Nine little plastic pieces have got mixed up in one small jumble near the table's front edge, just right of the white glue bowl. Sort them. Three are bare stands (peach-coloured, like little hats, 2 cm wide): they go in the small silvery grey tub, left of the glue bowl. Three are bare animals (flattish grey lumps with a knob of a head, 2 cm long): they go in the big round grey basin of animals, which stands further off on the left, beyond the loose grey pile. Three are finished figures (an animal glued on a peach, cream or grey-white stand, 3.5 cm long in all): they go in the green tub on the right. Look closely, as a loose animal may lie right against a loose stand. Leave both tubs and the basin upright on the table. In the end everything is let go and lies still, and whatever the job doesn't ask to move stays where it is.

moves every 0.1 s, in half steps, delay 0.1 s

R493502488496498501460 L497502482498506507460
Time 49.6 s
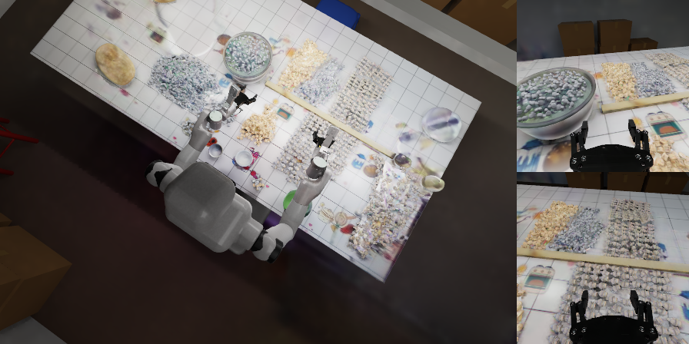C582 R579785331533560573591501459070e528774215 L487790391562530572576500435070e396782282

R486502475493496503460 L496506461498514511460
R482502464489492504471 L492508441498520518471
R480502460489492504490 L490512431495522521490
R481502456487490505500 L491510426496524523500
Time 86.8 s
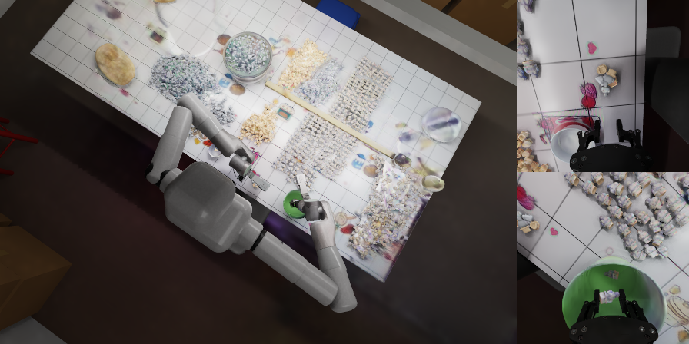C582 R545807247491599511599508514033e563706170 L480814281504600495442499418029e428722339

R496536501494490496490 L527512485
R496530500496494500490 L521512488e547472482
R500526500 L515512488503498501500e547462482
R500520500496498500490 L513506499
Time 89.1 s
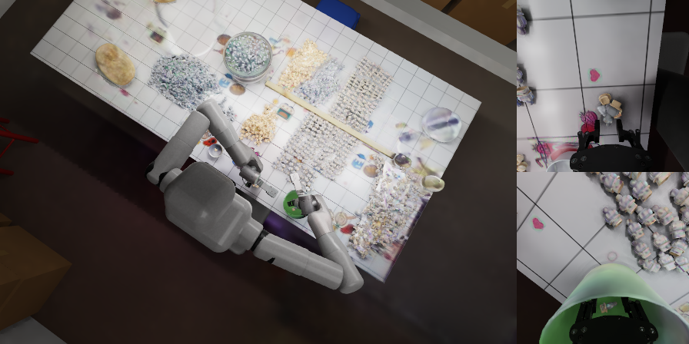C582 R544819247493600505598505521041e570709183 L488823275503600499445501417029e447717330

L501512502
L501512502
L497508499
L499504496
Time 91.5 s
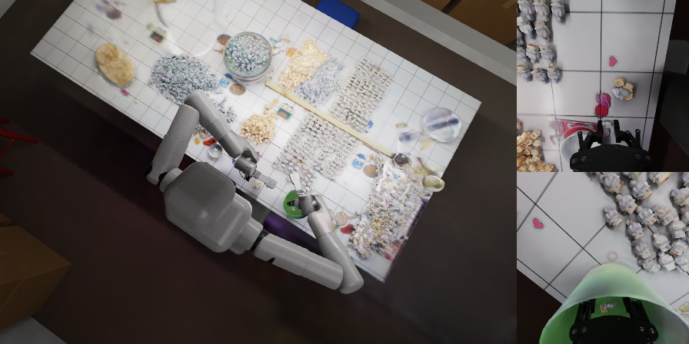C582 R544819247493600505598505521045e570709183 L487813284509600499452504412019e437708336

L492484578503484492490
L490486575503484492490
L492486574503484490490
L490486573503484492490
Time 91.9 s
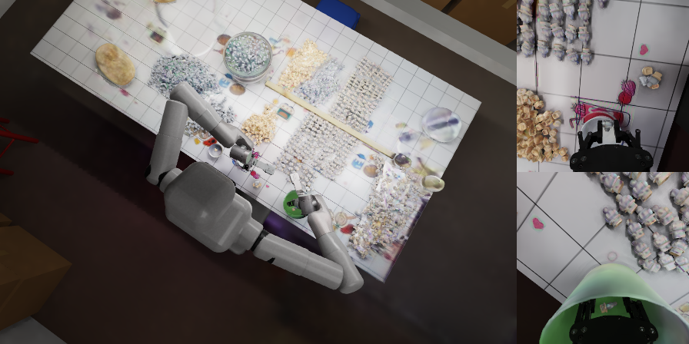C582 R544819247493600505598505521045e570709183 L486810299516599502462508408019e425703340

L490486575503482492490
L492486574503482490490
L490488573503484490490
R499476498500510500500 L490488573503484492490
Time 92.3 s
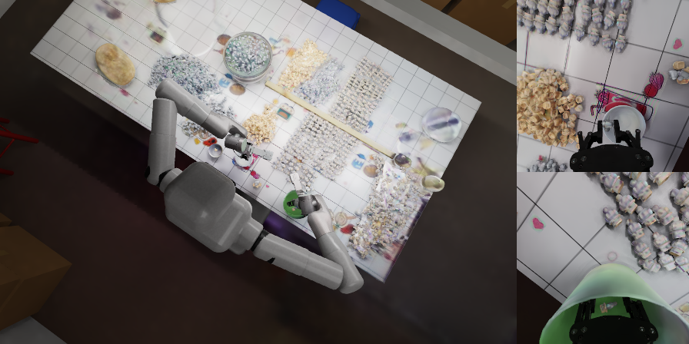C582 R544819247493600505598505521045e570708182 L485807313521598506473512404019e414701342

R499452496501520502500 L491486576503482492490
R502440499503524501500 L494486578503482490490
R504448500503524501500 L491486576503482490490
R504458500503524503500 L491486576503484492490
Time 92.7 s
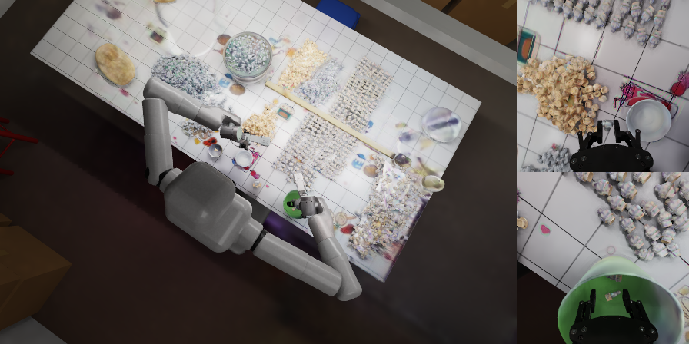C582 R543811246492600505599507507045e567707177 L483805327526596510485515402019e403700342

R504462500503524503500 L493486576505484492490e451510495
R504464499503524503500 L491486576505484490490e451514495
R503466501502522506500 L490488573501482491490
R503470501503522507500 L492488574501482491490
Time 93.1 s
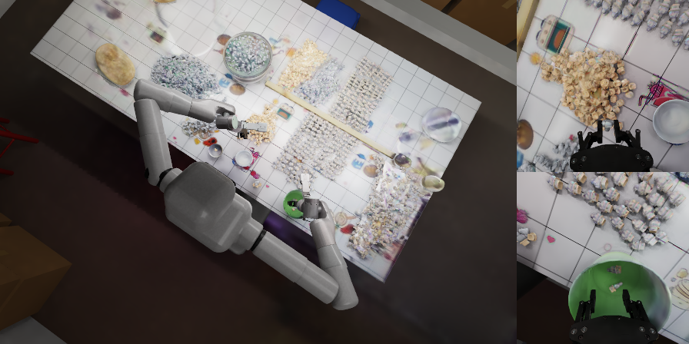C582 R543804245490599508599511490045e563706170 L481803342530594516497517402019e395701341

R501470504503522507500 L494486578503484490490
R497470503502522510500 L492486578505484490490
R497470508502520510500 L491486576505484490490
R480474521499510509500 L490486575503484492490
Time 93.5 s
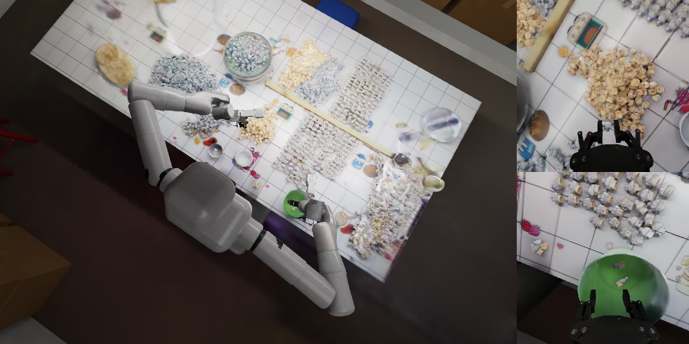C582 R541798246483598511595519475045e561705167 L480801356535591521509519402019e389701340

R464478535497498508500 L489486577503484492490
R455480543497492508500 L491486576503486490490e479516495
R456490547499492503500 L491486576503486490490e480518497
R456500552 L490488573501484491490
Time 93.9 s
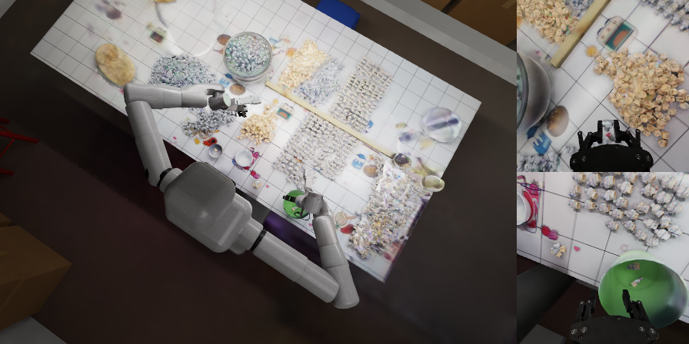C582 R534794252477597509593524473045e565706174 L479798371538589526520520404019e386703340

R453504550 L491488572503484490490
R452512547503498497500 L492488574503486490490
R452520547504502494500 L490488575501486491490
R449522541503504497500 L490488575503486492490
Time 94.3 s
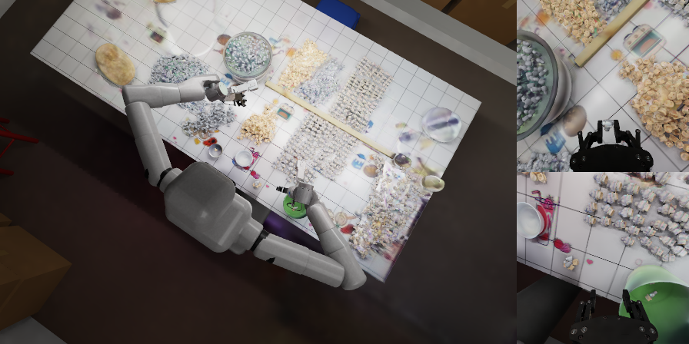C582 R526796263480597511594522473045e571707188 L477796385541586531531519407019e385704339

R450526530500510494500 L492488574503486492490
R453532523496516491500 L493490571501486491490
R450532515495516493500 L493488571501486491490
R452528504492516495500 L494490573503486492490e510520505
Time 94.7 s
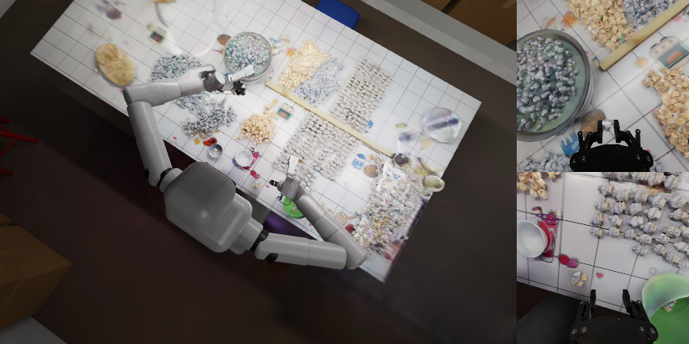C582 R518801270487598514591517463045e574710203 L476794400542583536541518411019e386706340

R453526490490518495500 L495492575503486492490e515524505
R453524488490520497500 L495496571501486491490
R451524485491520499500 L496494572503486492490
R451524485490520502500e486550536 L497494574503484492490
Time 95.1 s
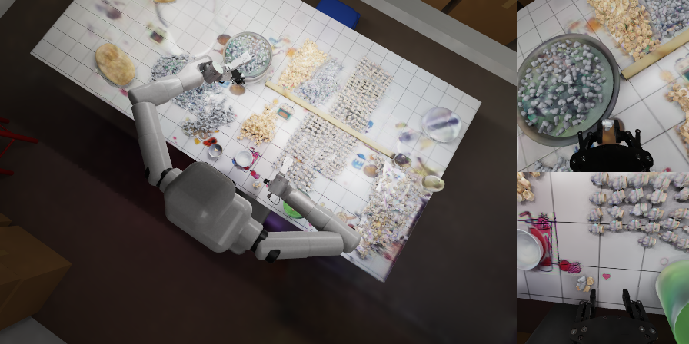C582 R511806269494599509585510448045e573719213 L474792415543580542550517415019e390709341

R456522487490520502500 L496494572503486492490
R459522494492522501500 L496496572503486492490
R461524498494522500500 L496498572503484492490
R467522502496520500500 L497498565504486494490
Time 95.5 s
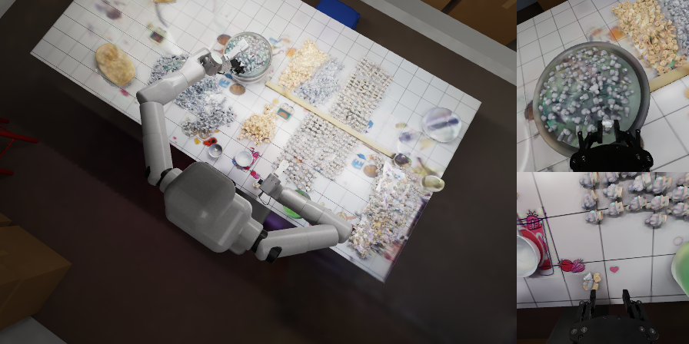C582 R503810267495600505575507435045e571728220 L474791430543576548560516421019e397712342

R477514501496512501500 L497500542503492497490
R477516502498508501500 L498506533503492497490
R477518507497510499500 L499512530502492495490
R476518505497510499500 L500516528501492497490
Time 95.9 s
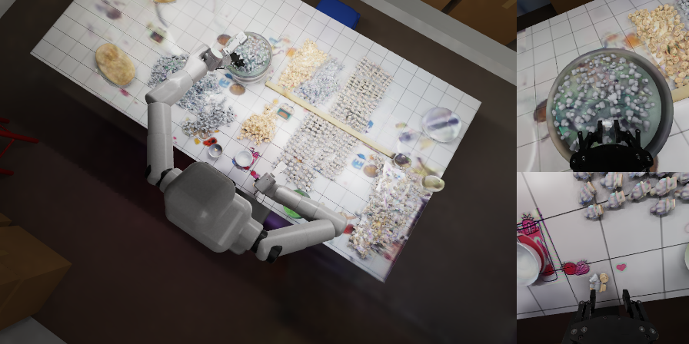C582 R499813268496600504568505427045e568733225 L473792439542574553566516426019e403716343

R480516504497508499500 L499514524501494497490
R484514502497506499500 L501510519501494497490
R486510501497506499500 L499508515
R487508501 L501506513502496499490
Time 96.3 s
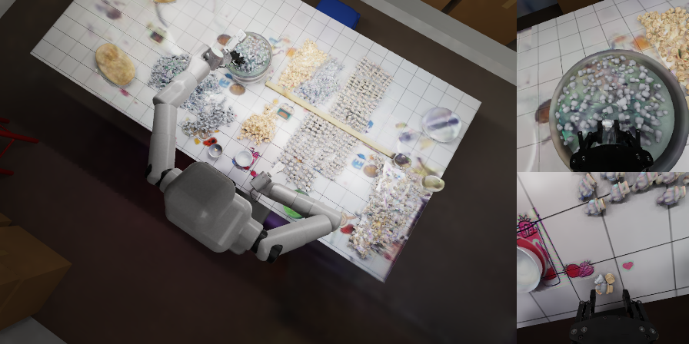C582 R496816269497600503564504423045e565737229 L473794443541572556569516429019e409719343

R489508500498504501500 L501506513
R490510502499506498500 L501508513501496497490
R490508502 L501506513
R491504499 L500504506
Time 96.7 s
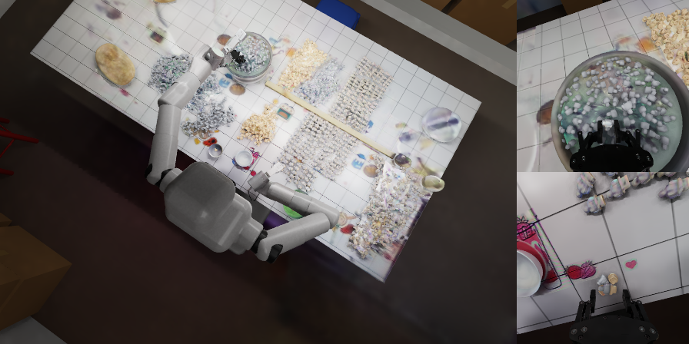C582 R494818270498600502561503421045e564738231 L473795446540571557571516431019e412721342

hold
hold
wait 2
R500506500509506507500 L502500499500500500516
R502510499520510514500 L502500499500500500516
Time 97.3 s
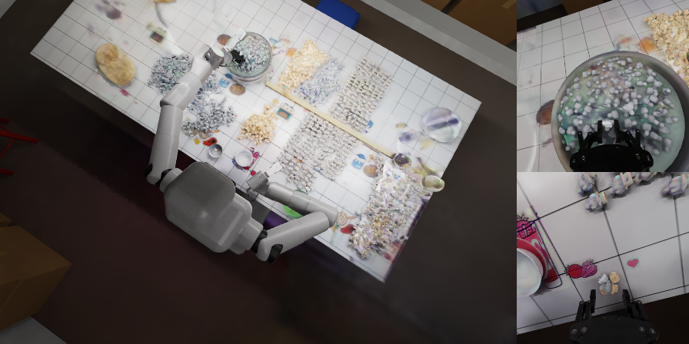C582 R493818271497600504560505420045e563739231 L473796447540571558571515431020e414722342

R505514490518512512500 L500500500500500500514
R504516488513510510500
R502510493507506506500
R502510493e496514474
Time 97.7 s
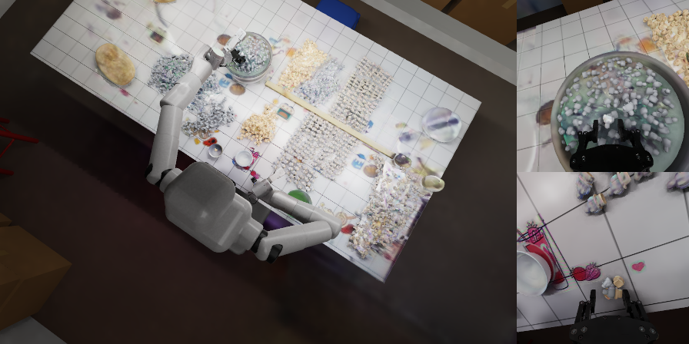C582 R493821271490598516554519418045e566739221 L473796447540571558571515431034e414722342

R500512500e493518483
R499510496
R500508500
R500508504
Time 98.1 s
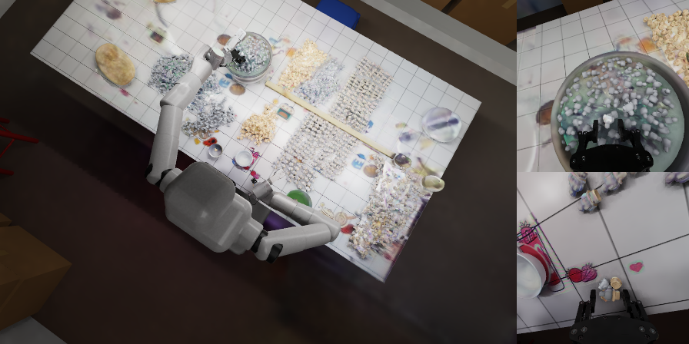C582 R493823270490598516553519418045e565741218 L473796447540571558571515431034e414722342

R499506503
hold
hold
hold
R498500501500498500460
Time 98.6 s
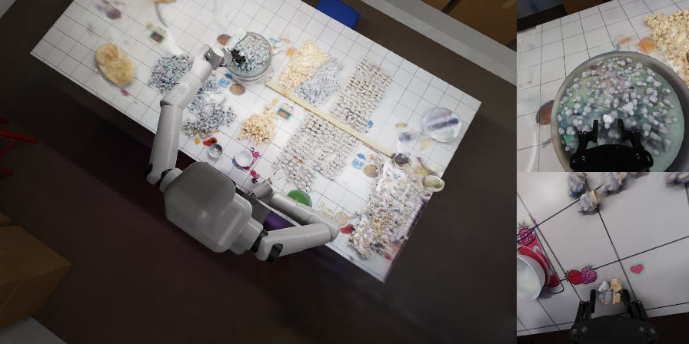C582 R493824270490598517553519418045e565742218 L473796447540571558571515431034e414722342

R500500500500498500460
R500500500500500500466
R503500501500500500468
R503500501500500500468
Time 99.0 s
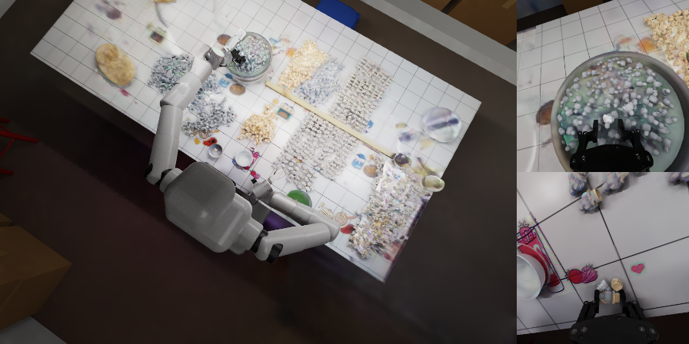C582 R493824270490598517554519418033e565741218 L473796447540571558571515431034e412721342

R502500499500500500468
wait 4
R507472495 L504476471499504503494
R513446490499496503490 L510452443497508503494
R528440494498488505490 L517456429494514502500
R541450495498482505490 L519482426494514502500
R549456498498482505490e519460450 L515502428494514507500
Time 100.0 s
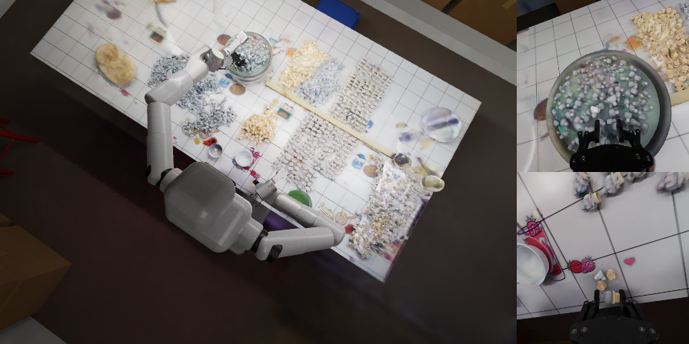C582 R496815268485598513559519421033e568736214 L474791436541574553567516427029e401715343

R545466506503480501490e512470453 L512506427494514507500
R544476513508480499490 L513504428496512506500
R537480512508478499490 L511506429496512506500
R544476515511480500490 L514504426496514506500
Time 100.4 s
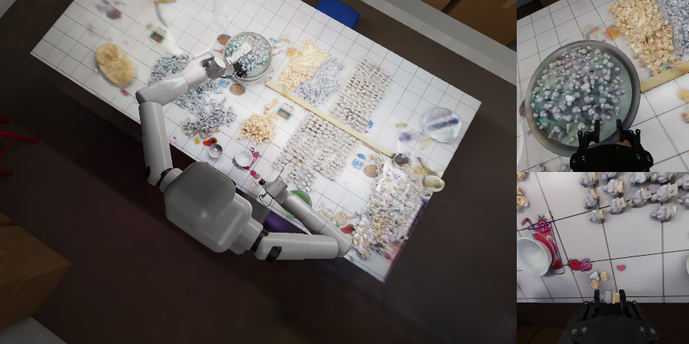C582 R504809268482598512570522432033e571729205 L477792421542578547559516421029e394712342

R548472518516480502490 L512506427497512508500e472504494
R551474515516484502490 L511506429497512508500e476506494
R555470498512486504490 L514508426495512504500
R558464484511484506490 L512510425496512506500
